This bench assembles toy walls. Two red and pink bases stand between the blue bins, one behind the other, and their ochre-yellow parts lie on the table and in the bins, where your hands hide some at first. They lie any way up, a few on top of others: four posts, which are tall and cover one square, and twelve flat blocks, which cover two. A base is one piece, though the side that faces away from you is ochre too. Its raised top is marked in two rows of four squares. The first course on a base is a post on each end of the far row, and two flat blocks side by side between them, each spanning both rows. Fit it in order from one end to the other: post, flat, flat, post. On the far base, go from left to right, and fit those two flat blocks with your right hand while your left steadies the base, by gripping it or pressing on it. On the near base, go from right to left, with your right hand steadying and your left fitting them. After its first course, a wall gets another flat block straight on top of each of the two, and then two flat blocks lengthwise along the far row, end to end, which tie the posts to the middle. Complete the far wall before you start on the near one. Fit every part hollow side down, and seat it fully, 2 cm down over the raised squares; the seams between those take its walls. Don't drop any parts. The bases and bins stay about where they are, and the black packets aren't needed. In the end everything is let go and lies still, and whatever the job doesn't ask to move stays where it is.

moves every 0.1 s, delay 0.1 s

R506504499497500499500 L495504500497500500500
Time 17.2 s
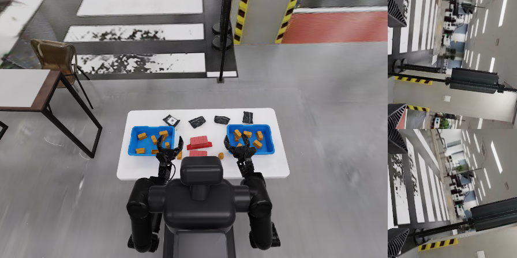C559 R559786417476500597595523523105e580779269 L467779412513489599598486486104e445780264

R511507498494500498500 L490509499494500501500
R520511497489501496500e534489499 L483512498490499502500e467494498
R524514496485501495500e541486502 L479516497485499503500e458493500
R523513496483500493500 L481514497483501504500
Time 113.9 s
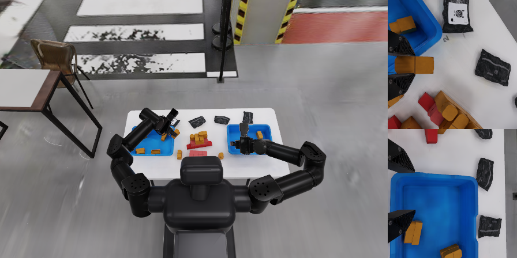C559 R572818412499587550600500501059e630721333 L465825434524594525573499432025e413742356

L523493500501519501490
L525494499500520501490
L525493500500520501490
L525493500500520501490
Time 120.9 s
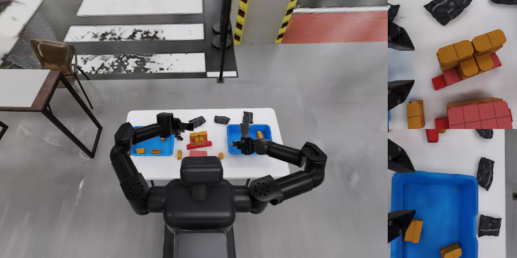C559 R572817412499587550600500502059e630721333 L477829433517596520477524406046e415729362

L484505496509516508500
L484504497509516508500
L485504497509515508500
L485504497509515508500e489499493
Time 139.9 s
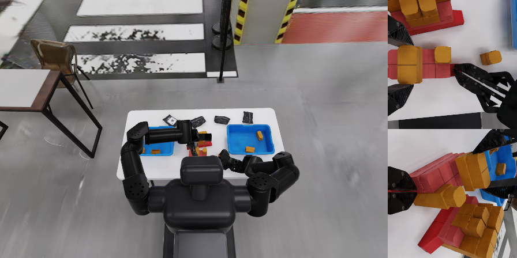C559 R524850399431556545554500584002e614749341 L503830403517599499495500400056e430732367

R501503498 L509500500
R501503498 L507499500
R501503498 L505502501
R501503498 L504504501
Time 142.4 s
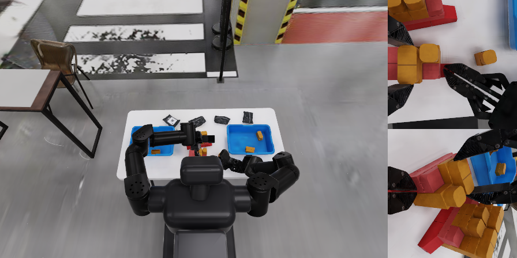C559 R524850399431556545554500584002e614749341 L508836402517598499496500400056e435738367

R501503498 L500506501
R501503498 L499508500
R501503498 L500509499
R501503498 L500508499
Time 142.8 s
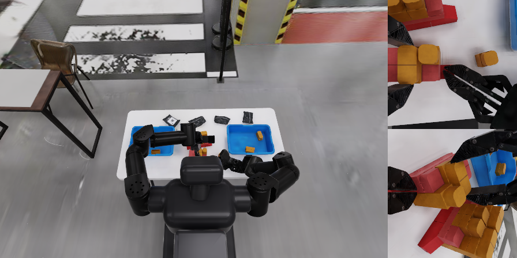C559 R524850399431556545554500584002e614749341 L508838403517598499496500400056e436739367

R501503498 L499508499
R501503498 L499509499
R501503498 L499508498
R501503498 L499505499
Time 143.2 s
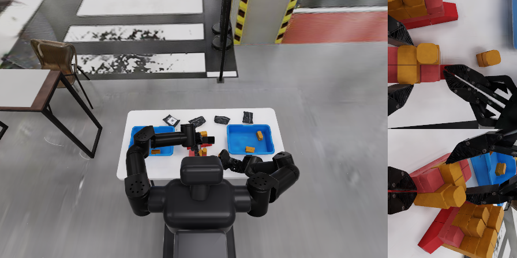C559 R524850399431556545554500584002e614749341 L508840403518598499496500400056e436740366

R501503498 L499503499
R501503498 L499503499
R501503498 L499503499
R501503498 L499503499
R501503498 L500500500
R501503498
R501503498
R501503498
R501503498
R501503498 L500500500500500500514
R501503498 L500500500500500500514
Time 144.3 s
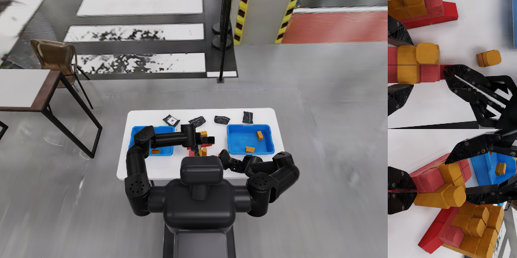C559 R524850399431556545554500584002e614749341 L508840403517598499496500400057e436740366

R501503498 L500500500500500500512
R501503498 L500500500500500500506
R501503498
R501503498
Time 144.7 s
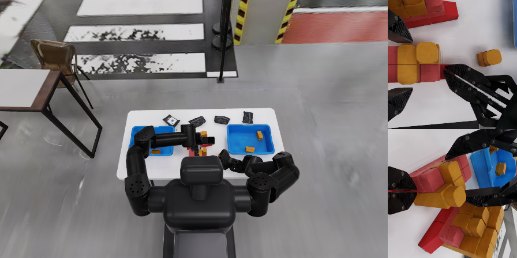C559 R524850399431556545554500584002e614749341 L508841403517598499496500400069e436740366

R501503498
R501503498
R501503498 L499492501
R501503498 L499485501
R501503498 L486483507502497499509
R501503498 L474486511503493498509
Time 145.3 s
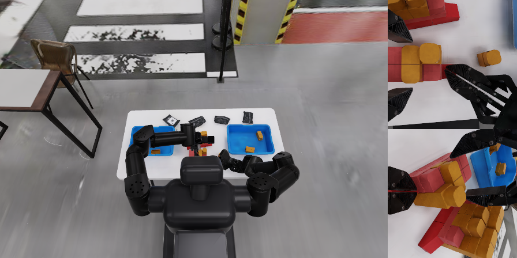C559 R524850399431556545554500584002e614749341 L507838403517598500497500400070e434738366

R501503498 L472490510502493498507
R501503498 L476494509503491497500
R501503498 L472498510504487497500
R501503498 L473500508503488498500
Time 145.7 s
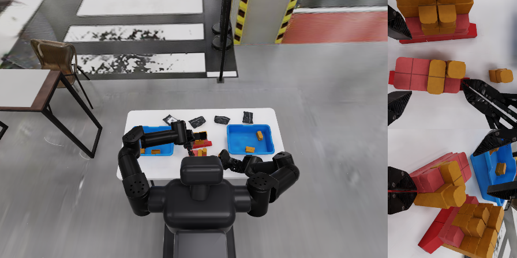C559 R524850399431556545554500584002e614749341 L495834408520598507510505401077e424738363

R501503498 L474499508504487497500
R501503498 L471499510505484496500
R501503498 L478501506503489497500
R501503498 L482500505503489497500
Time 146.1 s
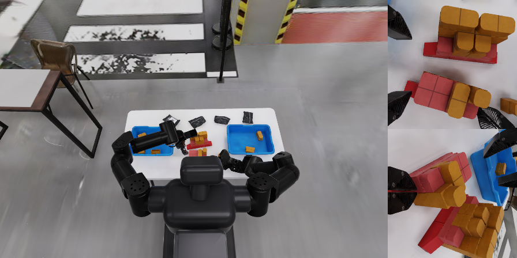C559 R524850399431556545554500584002e614749341 L483835412521596516530510405077e413742356

R501503498 L477500508505485496500
R501503498 L468501510505482496500
R501503498 L470501509505482496500
R501503498 L472500510506481496500e485519474
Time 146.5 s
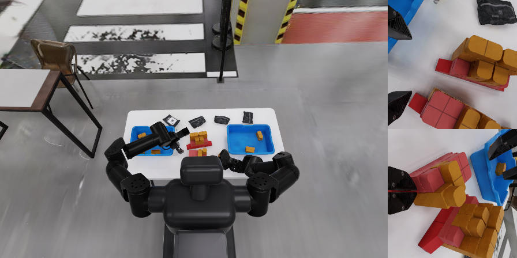C559 R524850399431556545554500584002e614749341 L471835416520593529553515416077e406747347

R501503498 L472501509505481495500e487519473
R501503498 L473501507505481495500
R501503498 L471500510506481496500
R501503498 L473501509505482496500
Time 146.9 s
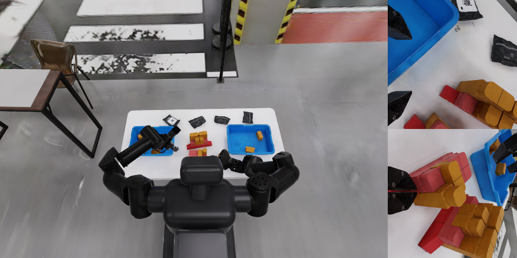C559 R524850399431556545554500584002e614749341 L461835419516590541572517433077e401752339

R501503498 L471501509505482496500
R501503498 L470501509506481496500
R501503498 L469502509506481496500
R501503498 L470502508505481496500
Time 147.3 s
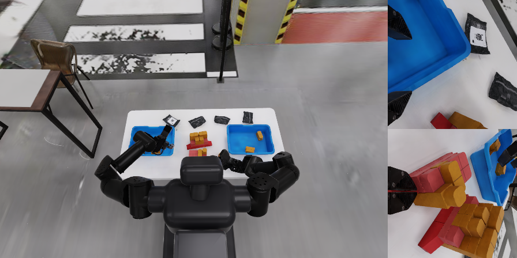C559 R524850399431556545554500584002e614749341 L449835424509584553589517458077e398756330

R501503498 L469502508505481496500
R501503498 L469502509505481496500
R501503498 L467503508505481497500
R501503498 L467502509505481497500
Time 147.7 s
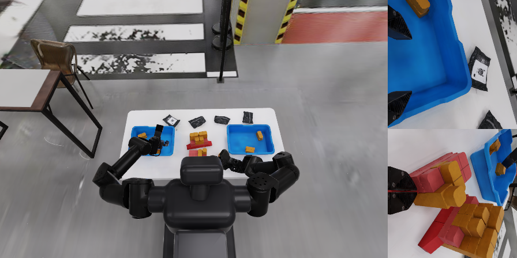C559 R524850399431556545554500584002e614749341 L438835427499580559597514482077e397759324

R501503498 L468502509505482496500
R501503498 L466501510506481496500
R501503498 L464502510506481496500e507513489
R501503498 L464503510505482496500e509513492
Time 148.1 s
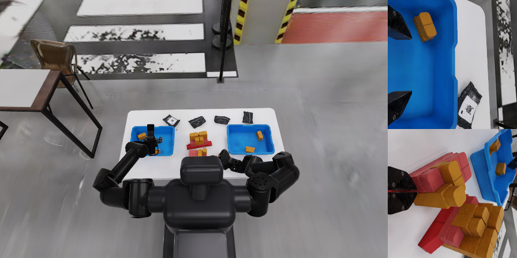C559 R524850399431556545554500584002e614749341 L424836432486575565599508513077e398762320

R501503498 L462503511504483497500
R501503498 L473501508503488498500
R501503498 L477503507503491498500
R501503498 L478505507503491498500
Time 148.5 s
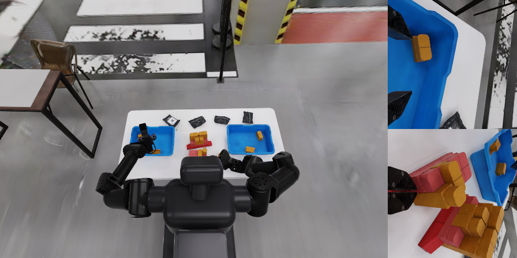C559 R524850399431556545554500584002e614749341 L412837436476572565595503531077e401765318

R501503498 L477505507502492499500
R501503498 L482504506501494499500
R501503498 L485502506502495499500
R501503498 L491499505502497499500
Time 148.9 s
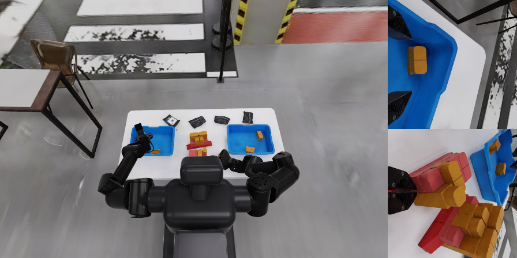C559 R524850399431556545554500584002e614749341 L405839438471571564592501540077e402767319

R501503498 L495502503
R501503498 L496504504500499500500
R501503498 L496505504
R501503498 L498505504501499500500
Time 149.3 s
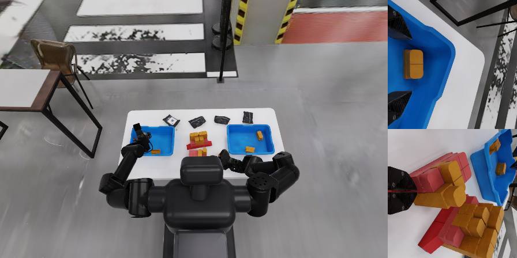C559 R524850399431556545554500584002e614749341 L403841439471571564591500541077e403767320

R501503498 L497506503
R501503498 L498506503
R501503498 L498502503
R501503498 L499500502
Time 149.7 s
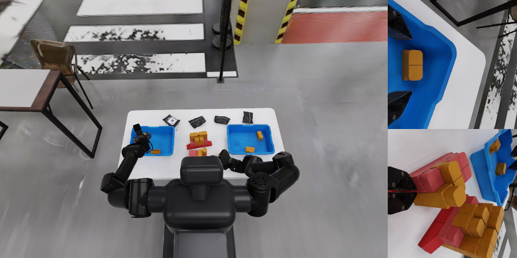C559 R524850399431556545554500584002e614749341 L402843440470571564591500542077e405768321

R501503498
R501503498
R501503498
R501503498
R501503498
R501503498
R501503498 L498505506
R501503498 L495511511
R501503498 L493517514
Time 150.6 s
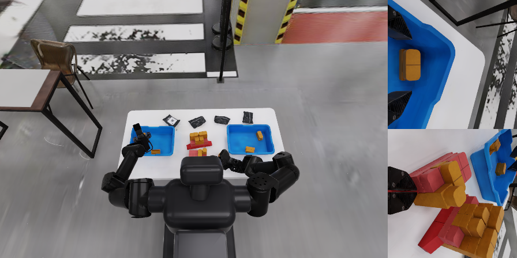C559 R524850399431556545554500584002e614749341 L401844442470571564591500542077e406768322

R501503498 L491520516
R501503498 L493516513
R501503498 L494511509
R501503498 L496505505500499500460
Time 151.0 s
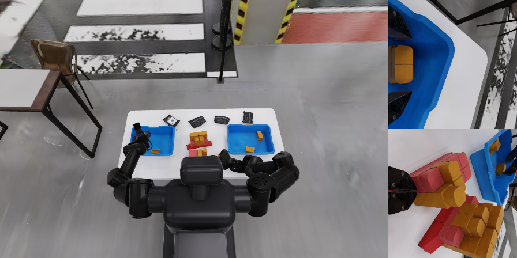C559 R524850399431556545554500584002e614749341 L399851447471571564591500542077e411769329

R501503498 L498502501500499500460
R501503498 L500500500500500500460
R501503498 L500500500500500500460
R501503498 L500500500500500500460
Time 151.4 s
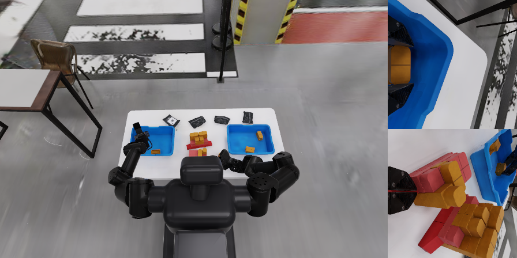C559 R524850399431556545554500584002e614749341 L398851448470571564591500542056e412769330

R501503498 L500500499499500500460
R501503498 L500492500
R501503498 L500484500
R501503498 L501467501501503500490
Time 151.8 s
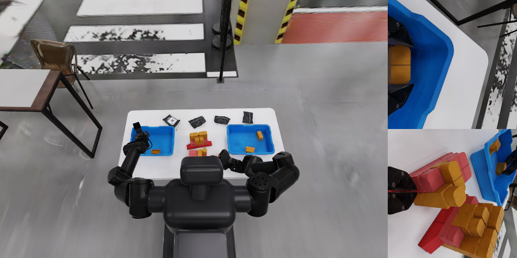C559 R524850399431556545554500584002e614749341 L398850448470571563591500542056e410768330

R501503498 L504456499501506500490
R501503498 L518455494501512500490
R501503498 L533462488501518500490
R501503498 L538478484500519500490
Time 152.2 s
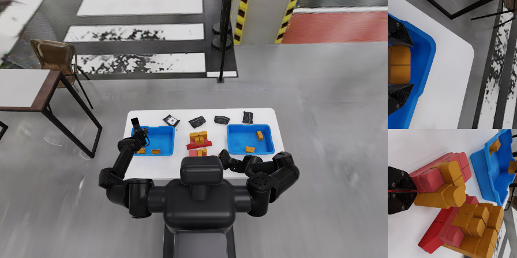C559 R524850399431556545554500584002e614749341 L405832446481571568596500527056e401763324

R501503498 L537489484500518500490
R501503498 L529497487500513500490
R501503498 L527500486500514500490e494498491
R501503498 L532500485499517500490
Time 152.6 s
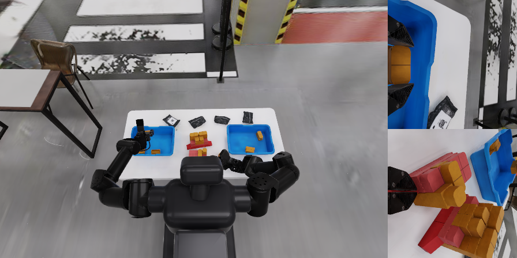C559 R524850399431556545554500584002e614749341 L416829441494570571600500508056e395759320

R501503498 L521499489499511500490
R501503498 L522498490500513500490
R501503498 L529500487500518500490
R501503498 L533501484500520501490
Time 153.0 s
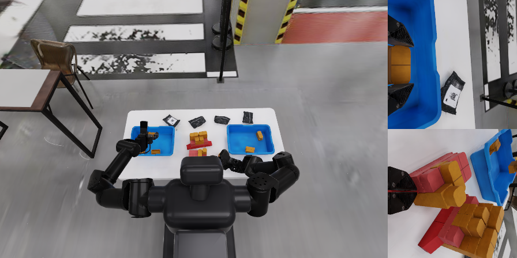C559 R524850399431556545554500584002e614749341 L426829437509571570599500487056e393757318

R501503498 L533500484500520501490
R501503498 L533498485500520500490
R501503498 L532497487500520500490
R501503498 L532498487500520500490
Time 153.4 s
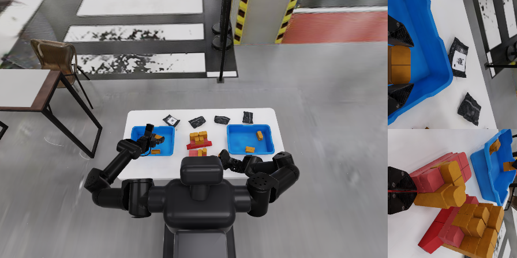C559 R524850399431556545554500584002e614749341 L440829431529571564591500459056e390754317

R501503498 L531497487500520500490
R501503498 L531498486500520500490
R501503498 L531497487500519500490
R501503498 L532498486500519500490
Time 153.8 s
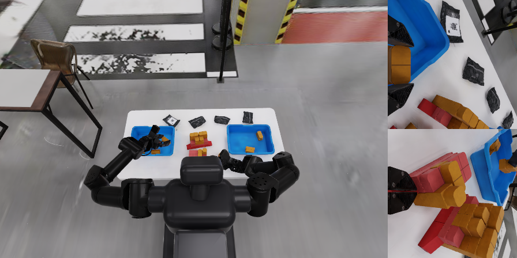C559 R524850399431556545554500584002e614749341 L454829424548571551573500432056e390752320

R501503498 L533497487501520500490
R501503498 L533498486500520500490
R501503498 L532498486500520500490
R501503498 L533498486500519500490
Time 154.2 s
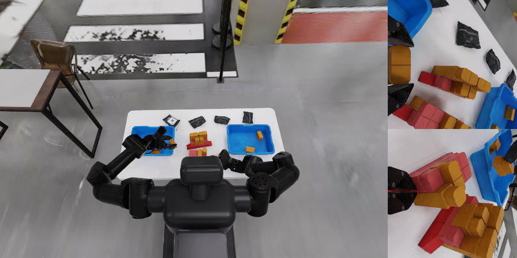C559 R524850399431556545554500584002e614749341 L468828418561571535550500413056e392752324

R501503498 L533499486500519500490
R501503498 L520499492500511499490
R501503498 L520499493500510500490e509507507
R501503498 L526499488500515500490
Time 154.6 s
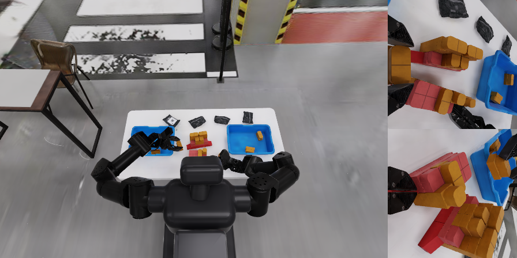C559 R524850399431556545554500584002e614749341 L477828414566572522531500405056e396754329

R501503498 L526496491500512499490
R501503498 L522499492500510500490
R501503498 L527500488500512500490
R501503498 L530499487500513500490
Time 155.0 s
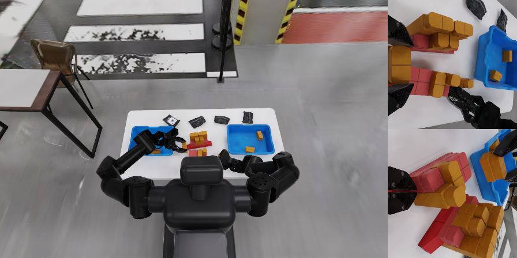C559 R524850399431556545554500584002e614749341 L488827410570571511515500401056e400756333

R501503498 L516500493500507500490
R501503498 L513500495500505500490
R501503498 L514502494500505500490
R501503498 L517501493500505500490
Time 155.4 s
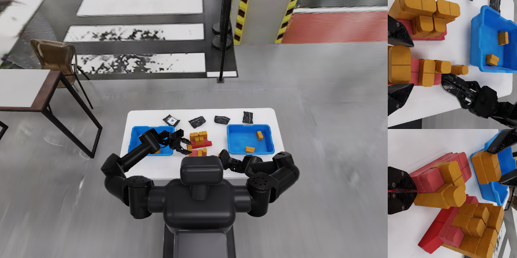C559 R524850399431556545554500584002e614749341 L495827406571571503504500400056e403757336

R501503498 L512502495500504500490
R501503498 L509501496500503500490
R501503498 L507501497500502500490
R501503498 L504500498
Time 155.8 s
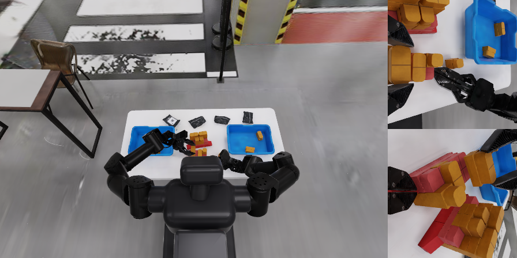C559 R524850399431556545554500584002e614749341 L501827404571571499498500400056e406758338

R501503498 L503503499
R501503498 L503505499500501500490
R501503498 L503507498
R501503498 L502507498
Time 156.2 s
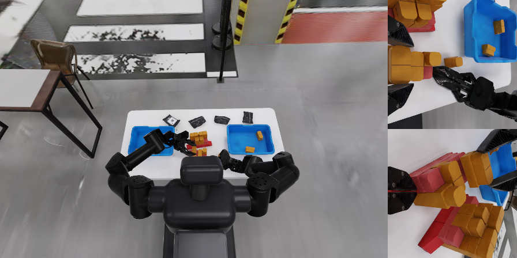C559 R524850399431556545554500584002e614749341 L502829404571571498497500400056e407759338

R501503498 L501504499
R501503498 L501502499
R501503498
R501503498
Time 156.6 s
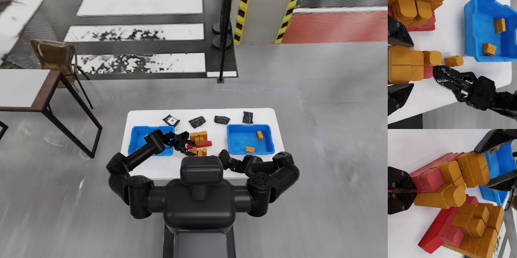C559 R524850399431556545554500584002e614749341 L502830403571571498497500400056e408759339

R501503498
R501503498
R501503498
R501503498
R501503498 L501502499
R501503498 L503504499
R501503498 L503505498
R501503498 L503504498
R501503498 L502505499
R501503498 L502506500
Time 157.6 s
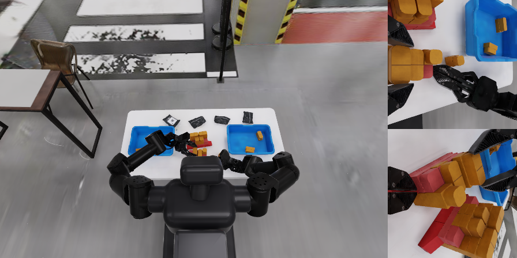C559 R524850399431556545554500584002e614749341 L504832403571571498497500400056e409760338

R501503498 L500505500
R501503498 L500504500
R501503498 L500504500
R501503498 L500504500
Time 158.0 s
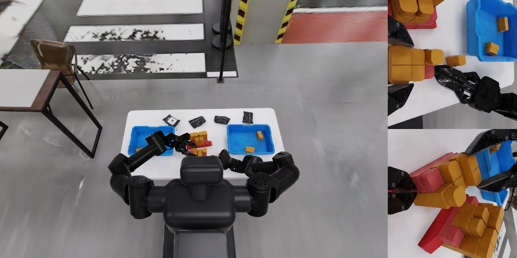C559 R524850399431556545554500584002e614749341 L504834403571571498497500400056e409761339

R501503498 L500504500
R501503498 L500505500
R501503498 L500507500
R501503498 L500507500
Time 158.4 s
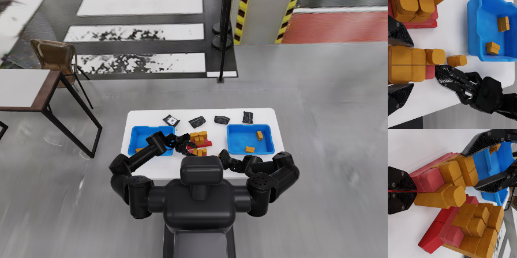C559 R524850399431556545554500584002e614749341 L504835403571570498497500400056e410761339

R501503498 L500506500
R501503498 L500506500
R501503498 L499507500
R501503498 L499506500
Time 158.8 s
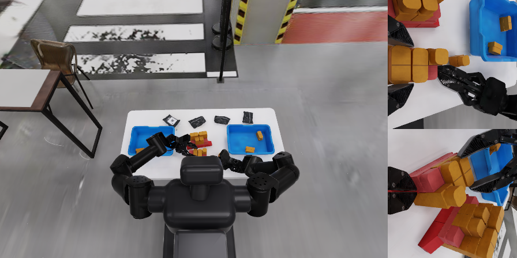C559 R524850399431556545554500584002e614749341 L504838403571570498497500400056e411762339

R501503498 L499503500
R501503498 L500500500
R501503498
R501503498
